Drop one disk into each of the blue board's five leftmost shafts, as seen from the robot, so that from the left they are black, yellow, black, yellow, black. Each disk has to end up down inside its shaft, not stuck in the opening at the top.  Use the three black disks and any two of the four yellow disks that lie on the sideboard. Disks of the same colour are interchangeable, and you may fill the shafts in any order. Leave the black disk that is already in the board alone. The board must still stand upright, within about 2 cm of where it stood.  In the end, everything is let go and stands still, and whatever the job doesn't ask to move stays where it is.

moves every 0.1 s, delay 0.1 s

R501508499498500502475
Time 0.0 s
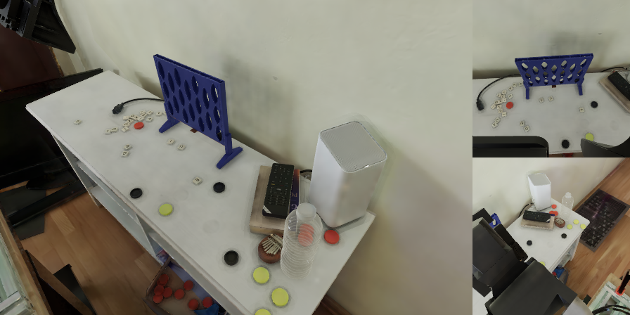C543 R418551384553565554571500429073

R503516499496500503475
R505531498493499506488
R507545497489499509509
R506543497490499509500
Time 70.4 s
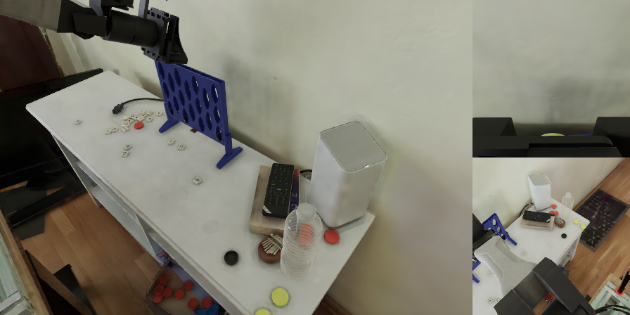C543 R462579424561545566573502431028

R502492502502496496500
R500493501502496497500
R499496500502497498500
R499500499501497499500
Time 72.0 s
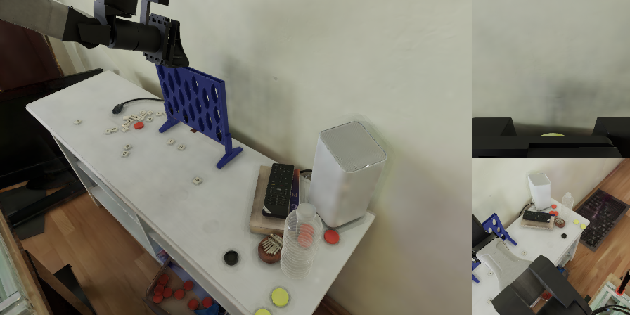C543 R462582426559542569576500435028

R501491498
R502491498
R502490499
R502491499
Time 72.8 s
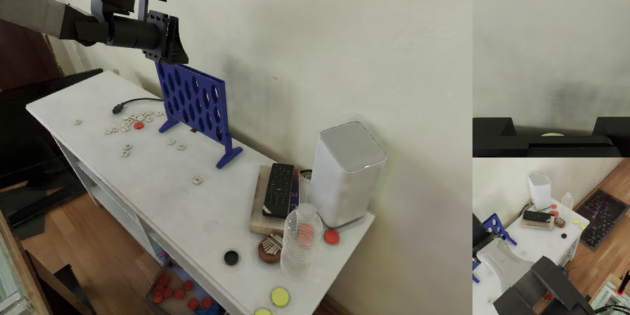C543 R462580426559541570576499435028

hold
R501501501
R501502501
R501504501500501501500
R501507500
R501510500499501502500
R501512500498501502500
R501513500498501502500
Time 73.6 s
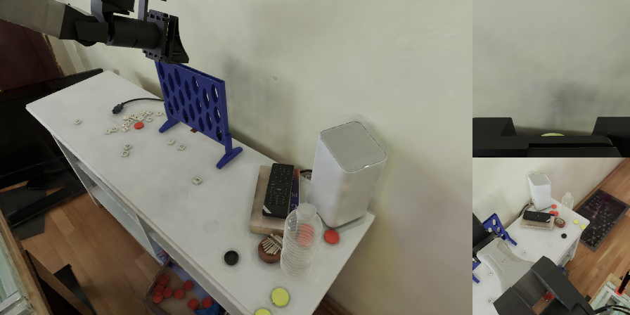C543 R462580426559540570576499435028

R501513500498501502500
R501513500498501503500
R501513500498501503500
R501512500498501502500
R501511501
R501511501
R501511501
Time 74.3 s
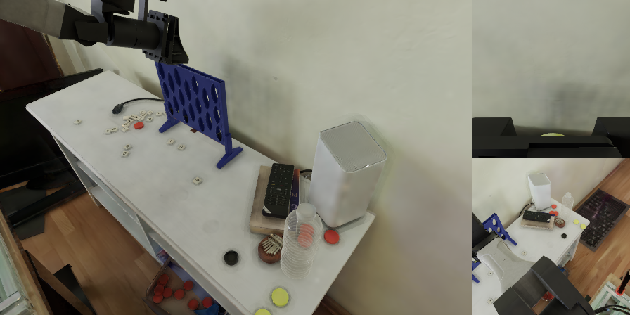C543 R462580426559541570576499435028

R501509501
R501503501
R501498501
R501496502
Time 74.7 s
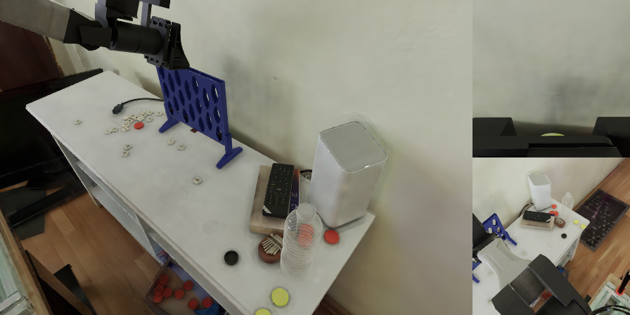C543 R462584425559543569576500435028

R500496502
R500496502
R500498501
R500498501
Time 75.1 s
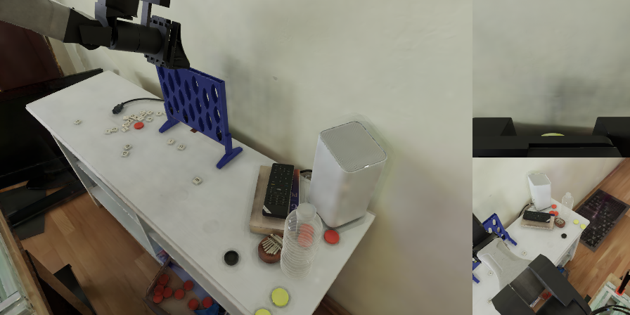C543 R462583426559543568576500435028

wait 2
R500499500500499500522
R500499500500499500522
R500499500500499500514
hold
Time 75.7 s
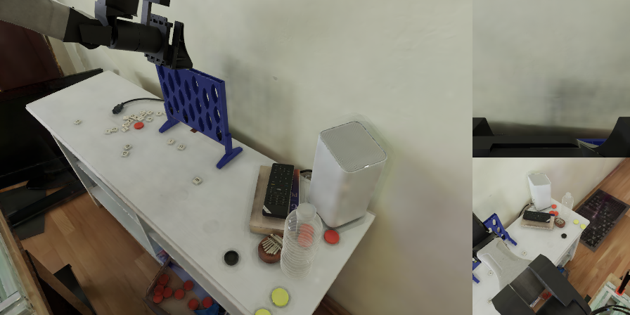C543 R463583426559542569576500435050

hold
hold
hold
hold
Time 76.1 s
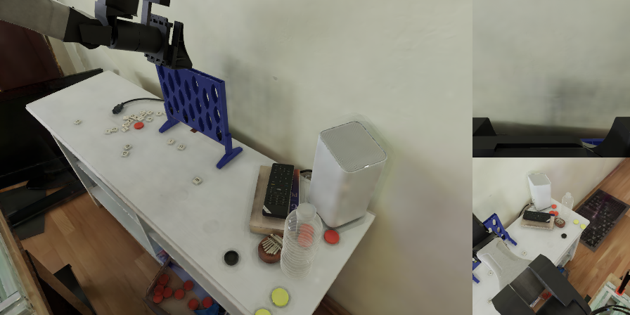C543 R462583426559543569576500435048

R500495500501500499500
R500490500
R499484498502501498500
R498477495503501497500
R495471490504501496500
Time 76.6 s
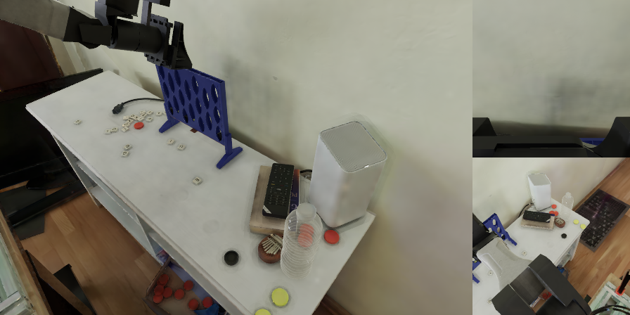C543 R462583426559543568576500435048

R491466485505501495500
R491470480501499496500
R493479478496496497500
R496494469489492499500
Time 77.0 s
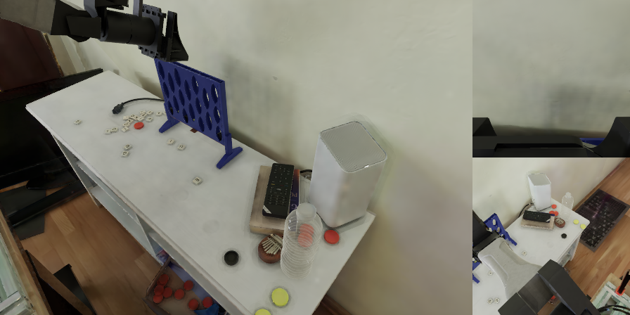C543 R461576423560540569576499435048

R499501462485488499500
R505501460484486497500
R510496463486485494500
R510487476491486492500
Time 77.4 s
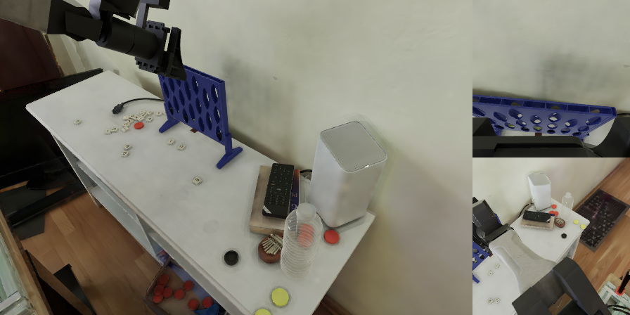C543 R461584409550558564581493442048

R510492478491486493500
R509500475490486495500
R511505474490487496500
R513512471489487497500
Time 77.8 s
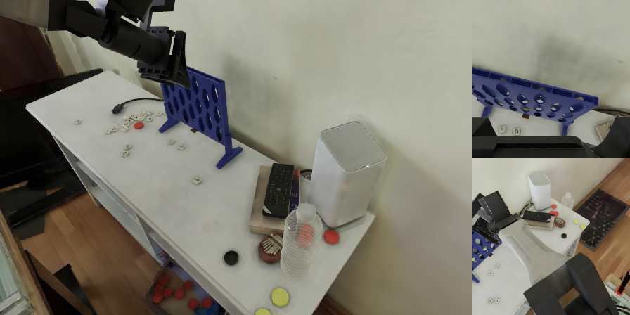C543 R464584399544564563587486453048

R514519471488486498500
R512524472487486498500
R513525471487486498500
R513524470487486498500
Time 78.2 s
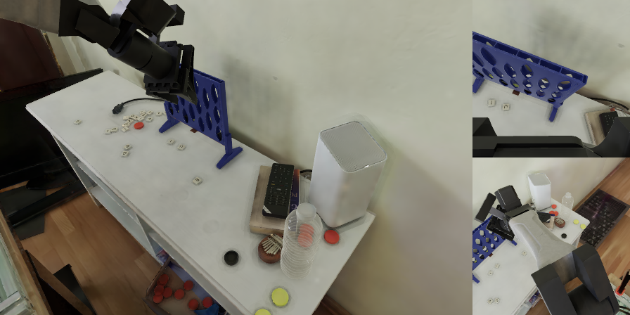C543 R468589388536573558592482465048

R515522470488486498500
R516522468488486498500
R516523467488486498500
R515524467487486498500
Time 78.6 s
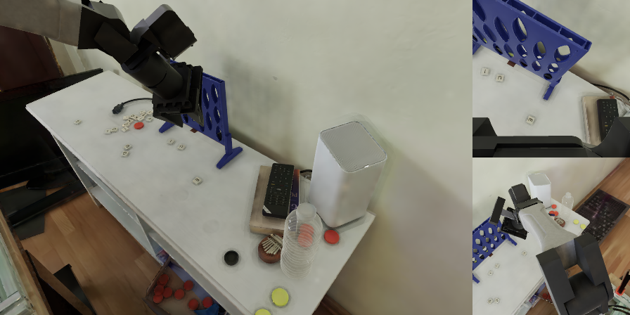C543 R471597377528581551596480478048

R515524466487486498500
R515524465487485498500
R516524464487486498500
R517525462486486498500
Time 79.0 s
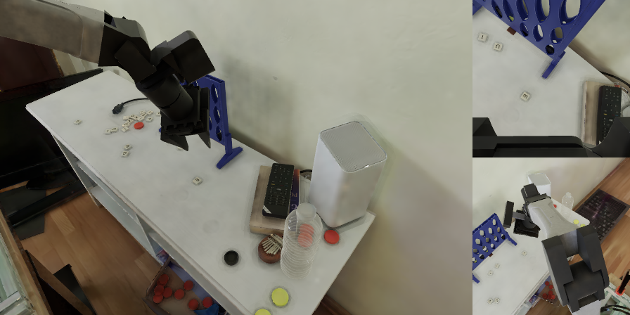C543 R475604367520587544598481493048

R516526461485486499500
R515525461485486499500
R515526461485486499500
R516526460485486499500
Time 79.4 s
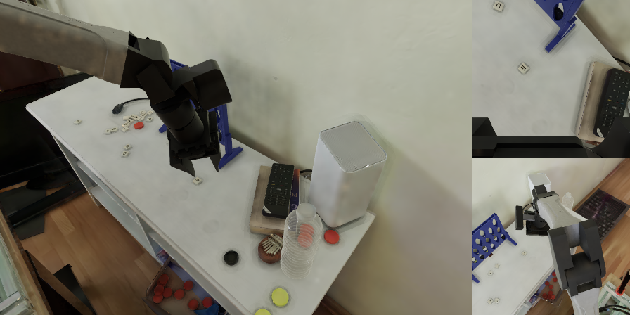C543 R479611355514593535598483507048

R515526461485486499500
R514527460485485500500
R513527460485485501500
R513526462486486501500
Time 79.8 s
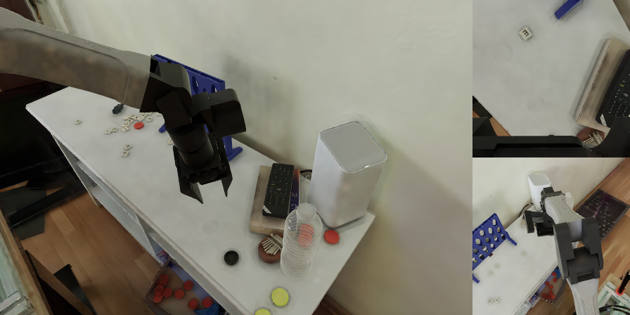C543 R483619344508596525597486522048

R513527465486486501500
R511527469486486501500
R509525473487487501500
R506521478489489502500
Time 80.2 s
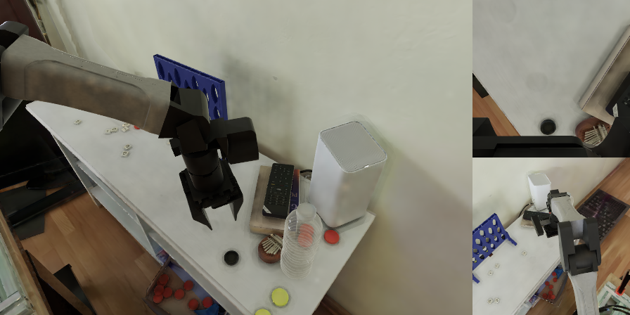C543 R487626334505599515593490535048

R505518482490491502500
R505516485491492501500
R503515487492493501500
R501515489493494502500
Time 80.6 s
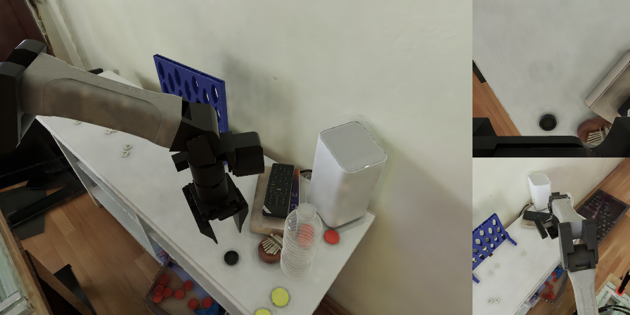C543 R489631330503600508590494543048

R500514489494495502500
R501514490495496502500
R500513490495496502500
R500513490495496502500
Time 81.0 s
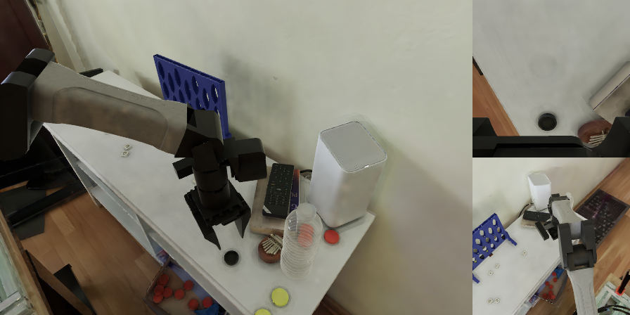C543 R490634329502600504588496548048

R499510492496497502500
R498508493497498501500
R498506494497499501500
R496506494497500502500
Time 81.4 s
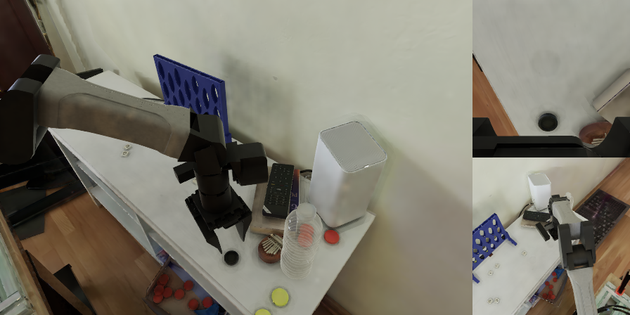C543 R491635328501600502587498550048

R496506494497500502500
R497506495
R498506496
R498504497
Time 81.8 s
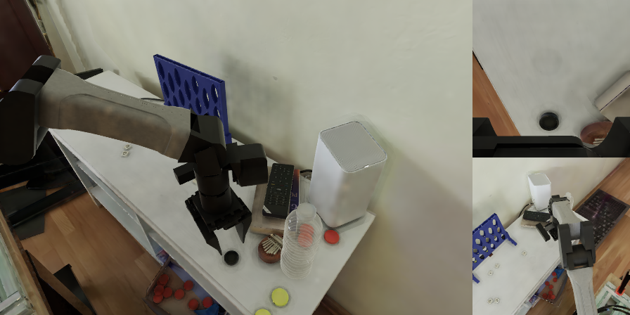C543 R490636327501600500587499550048

R499502498
hold
hold
hold
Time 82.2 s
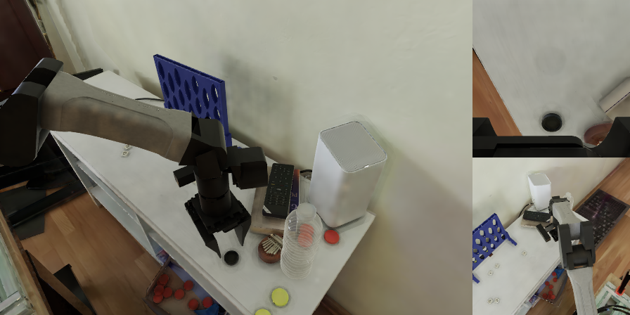C543 R490637326500600499587500550048

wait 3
R500505501
R500510501502500500500
R498515501
R498518502
R497517502
R495518502
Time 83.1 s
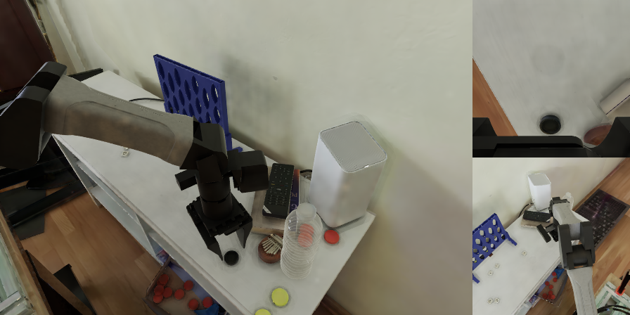C543 R491639326501600499587500550048

R495517502
R496515502
R496513502
R496512502
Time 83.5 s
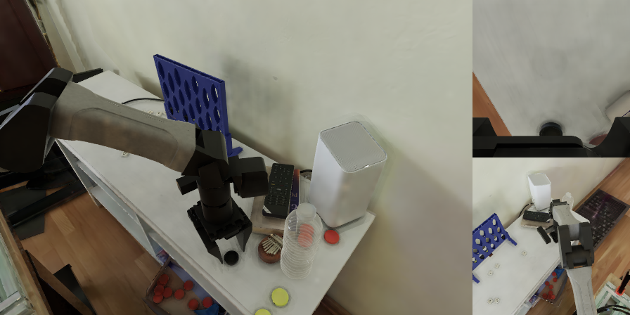C543 R490643326500600499587500550048

R496510502
R496508502
R497507502
R496508502
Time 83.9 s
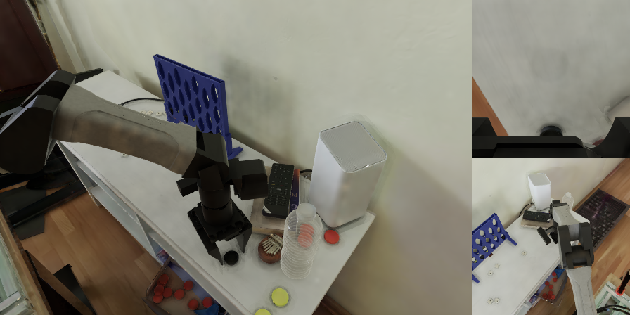C543 R490644326500600499587500550048

R496508502
R496509502
R496509502
R496509502
R496509502
R496508502
R497506502
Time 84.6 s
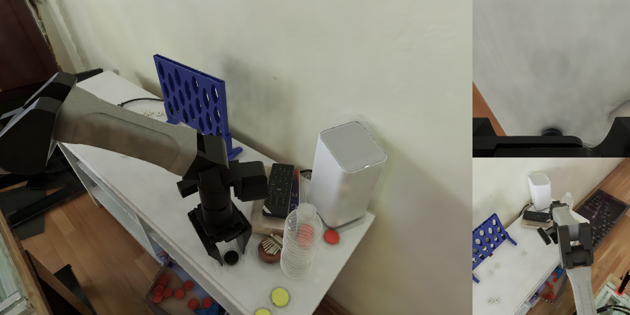C543 R490645326500600499587501550048

R497505502
R497505502
R496505502
R495505502
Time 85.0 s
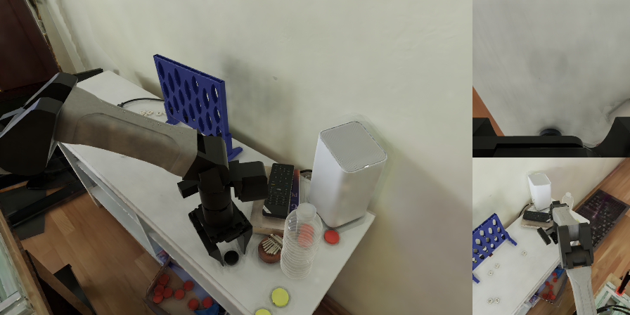C543 R491646326501600499587500550048

R496504502
R498502501
R499501501
hold
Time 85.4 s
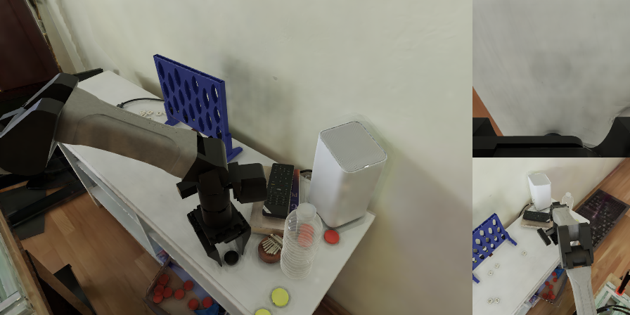C543 R490646326500600500587500550048

hold
R499501501500500500472
R499501501500500500472
R498501500500500501486
R499501500500500500494
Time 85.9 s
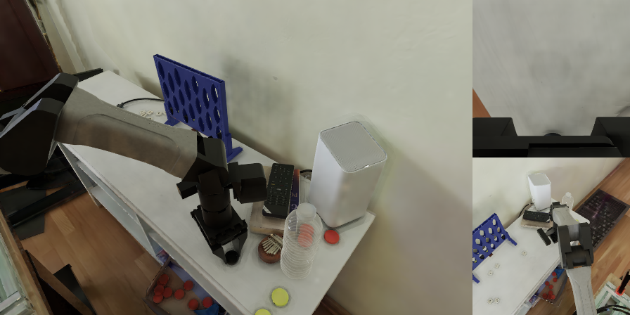C543 R490646326500600500587500550027

R499501501500500500494
R499501500500500500494
R500497502500500500504
R502494503500499499500
R504488503500499498500
R506482503500499497500
R502475502500499499500
R498468502499499500500
R499461504503502499500
R503455507507506495500
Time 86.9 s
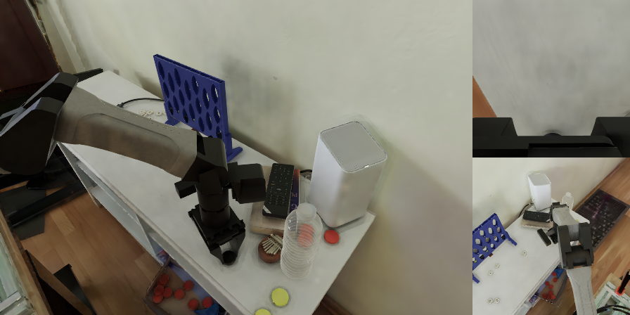C543 R487646326496600500586503550027

R506444518513509491500
R505434527517513489500
R506430535520516488500
R504431542521517488500
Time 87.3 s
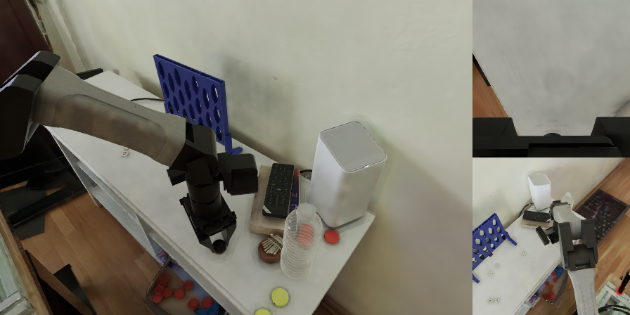C543 R484638330498599511590497543027

R500436546522517490500
R495440552523516492500
R493441555524516493500
R492440555524516494500
